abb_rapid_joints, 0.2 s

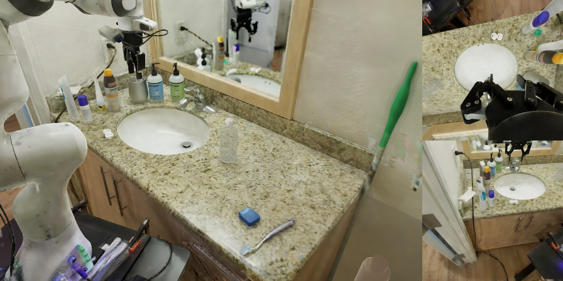R joints 53 21 -47 -98 18 108 32, 606 133 212, -7 3 -100, 54 84 -1, 69. Camera -312 -538 650, 77 30 -56, 36 -93 0
MoveAbsJ [52.6,20.7,-47.3,-97.9,17.9,108.4,32.3], vmax, fine, tool0;
g_MoveTo 69.5;

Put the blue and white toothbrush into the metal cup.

MoveAbsJ [53.8,14.2,-49.3,-106.2,14.6,110.3,29.4], vmax, fine, tool0;
g_MoveTo 70.1;
